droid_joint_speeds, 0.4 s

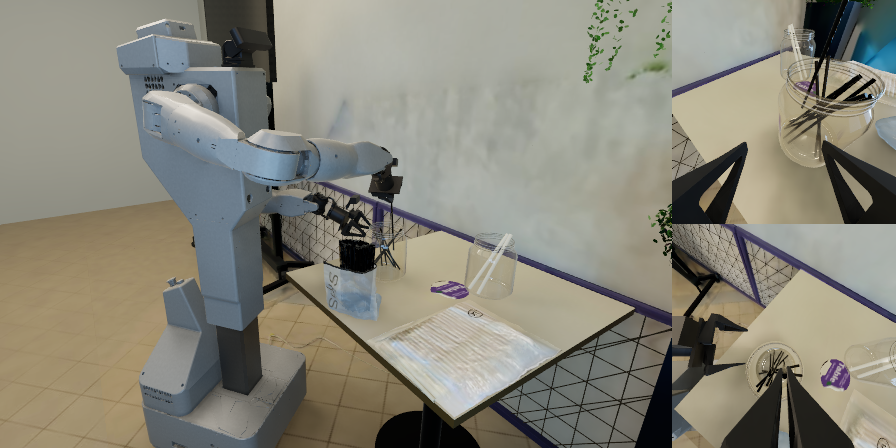R joints -81 -27 96 98 -64 -37 17, 541 175 284, 9 66 -74, 100 -6 6, 5. L joints -32 4 2 -125 4 26 0, 439 242 134, 92 -1 -39, -1 -100 0, 89. Camera 816 -1125 675, -32 88 -34, 94 34 0

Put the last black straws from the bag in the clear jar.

[0.25, 0.05, -0.05, -0.14, 0.26, 0.07, 0.05, 0.95, 0.00, 0.00, 0.00, 0.00, 0.00, 0.00, 0.00, 0.01]
